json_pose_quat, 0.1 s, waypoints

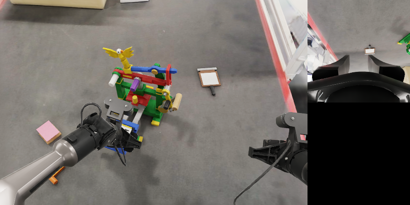R 278 -314 231, 61 -1 -79, 4 100 1, 33. L 361 86 102, 38 -7 -92, 33 94 7, 74. Camera 22 -23 795, 56 0 -83, 1 -100 0
{"right": {"position": [0.278, -0.314, 0.231], "rotation": [0.322, 0.019, 0.946, -0.001], "gripper": 0.033}, "left": {"position": [0.361, 0.086, 0.102], "rotation": [0.199, 0.172, 0.965, 0.000], "gripper": 0.074}}

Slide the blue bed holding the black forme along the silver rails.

{"right": {"rotation": [0.323, 0.017, 0.946, 0.001], "gripper": 0.034}, "left": {"position": [0.345, 0.130, 0.113], "rotation": [0.159, 0.188, 0.968, 0.042], "gripper": 0.033}}
